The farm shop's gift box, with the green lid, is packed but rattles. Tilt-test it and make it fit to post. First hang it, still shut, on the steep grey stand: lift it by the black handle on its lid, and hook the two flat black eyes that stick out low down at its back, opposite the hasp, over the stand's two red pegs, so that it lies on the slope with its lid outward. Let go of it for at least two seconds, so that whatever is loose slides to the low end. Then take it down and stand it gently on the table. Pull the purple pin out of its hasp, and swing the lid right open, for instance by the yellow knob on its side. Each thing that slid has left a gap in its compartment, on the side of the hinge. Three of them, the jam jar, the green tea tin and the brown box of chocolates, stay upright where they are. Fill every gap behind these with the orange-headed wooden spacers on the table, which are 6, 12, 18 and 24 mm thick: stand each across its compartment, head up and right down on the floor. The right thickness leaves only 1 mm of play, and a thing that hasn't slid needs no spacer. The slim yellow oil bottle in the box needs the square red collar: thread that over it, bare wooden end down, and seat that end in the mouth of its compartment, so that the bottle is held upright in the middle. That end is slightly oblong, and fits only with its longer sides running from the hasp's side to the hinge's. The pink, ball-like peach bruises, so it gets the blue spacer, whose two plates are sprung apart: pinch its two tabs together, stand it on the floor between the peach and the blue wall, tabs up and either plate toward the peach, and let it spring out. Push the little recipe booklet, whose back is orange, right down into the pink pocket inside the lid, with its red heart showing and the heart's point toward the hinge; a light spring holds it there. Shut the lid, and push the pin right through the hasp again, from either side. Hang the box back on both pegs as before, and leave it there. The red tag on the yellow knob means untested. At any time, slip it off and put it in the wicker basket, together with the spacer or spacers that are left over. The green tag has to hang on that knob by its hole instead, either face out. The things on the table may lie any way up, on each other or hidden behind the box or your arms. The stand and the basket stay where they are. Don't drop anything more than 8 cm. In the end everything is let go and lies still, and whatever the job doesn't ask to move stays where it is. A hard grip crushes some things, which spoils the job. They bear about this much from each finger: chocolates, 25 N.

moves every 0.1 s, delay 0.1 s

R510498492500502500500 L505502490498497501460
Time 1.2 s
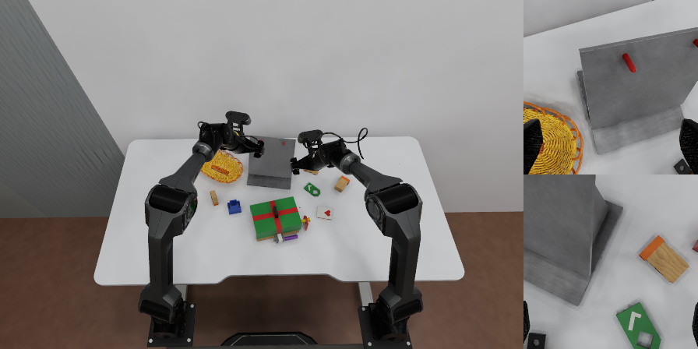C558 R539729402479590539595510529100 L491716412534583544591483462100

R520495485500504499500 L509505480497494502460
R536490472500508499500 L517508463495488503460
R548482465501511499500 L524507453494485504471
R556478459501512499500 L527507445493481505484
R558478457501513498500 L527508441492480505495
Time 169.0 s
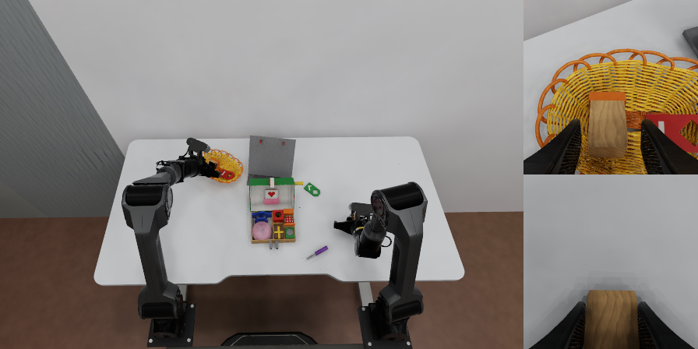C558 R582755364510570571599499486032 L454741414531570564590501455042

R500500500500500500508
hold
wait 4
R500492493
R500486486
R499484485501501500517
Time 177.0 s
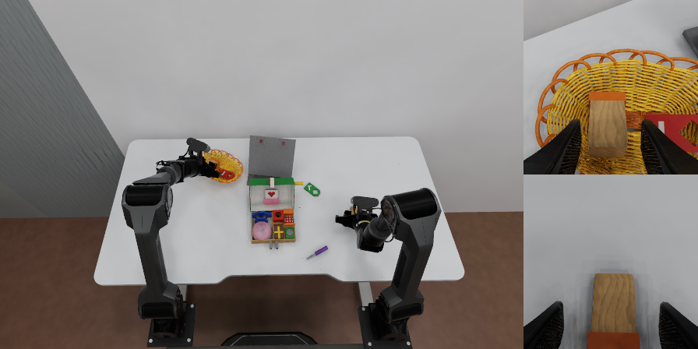C558 R583750367510570571599500486057 L454741414531570564590501455042

R501501497
R501501497
R502501498
R502501498
R501501498
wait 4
R502505505
R503510511500501500500
R502511514
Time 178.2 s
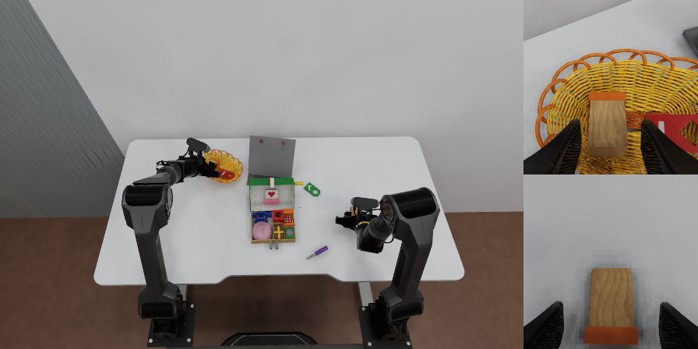C558 R583751366511571569599499485057 L454741414531570564590501455042

R501509517
R501506515
R500504512
R500501509
R500499507
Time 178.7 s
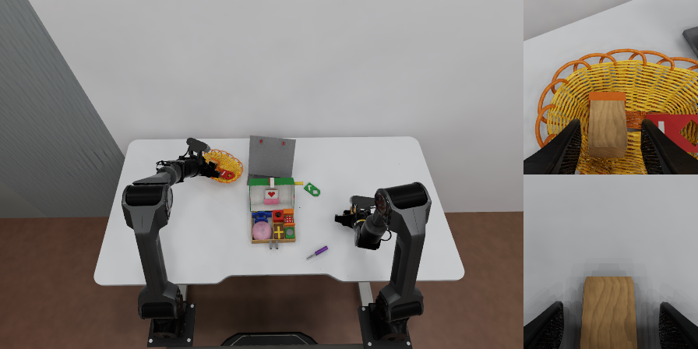C558 R584756370512571569599499484057 L454741414531570564590501455042

R500498506
R499497506
R499497506
R499498506
R499498504501499501461
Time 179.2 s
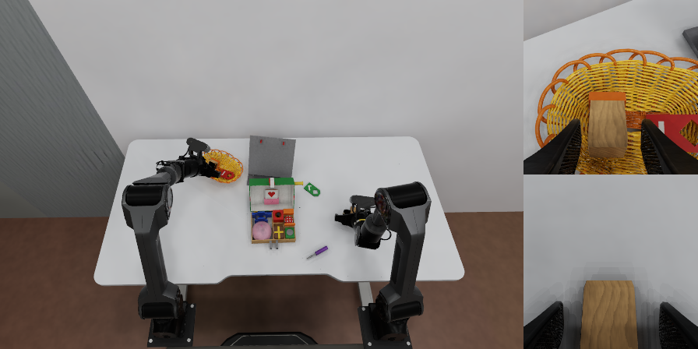C558 R584756370512571570599499484057 L454741414531570564590501455042

R500499502501499501461
R500500501500500500475
R500500500500500500489
R500500500500500500489
R500500499500500500489
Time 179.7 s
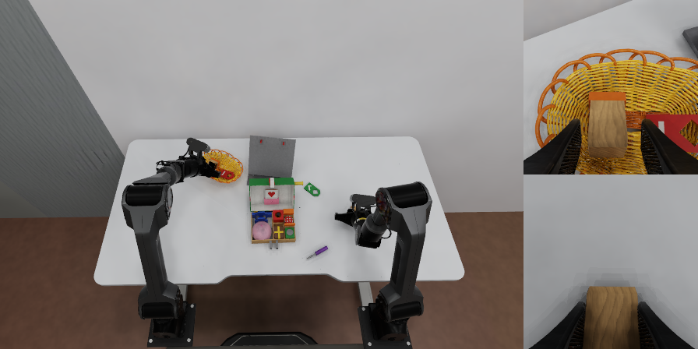C558 R584755372510570570599500485031 L454741414531570564590501455042

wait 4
R501489503
R501477506499500500490
R502484518498500500490
R503498529497499499490
R503510523
R502517511
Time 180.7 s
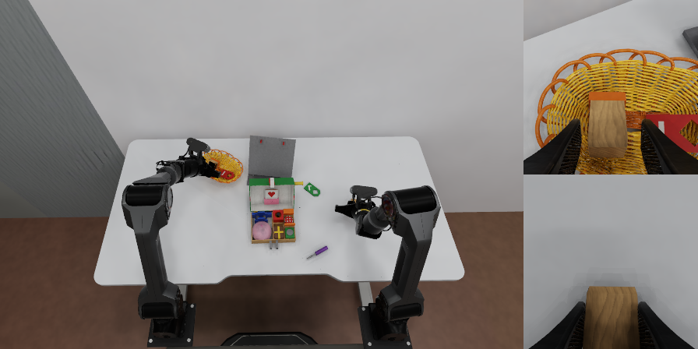C558 R584751378510571570599500486031 L454741414531570564590501455042

R502514502
R501506502
R500500503
R500500502
R500500502
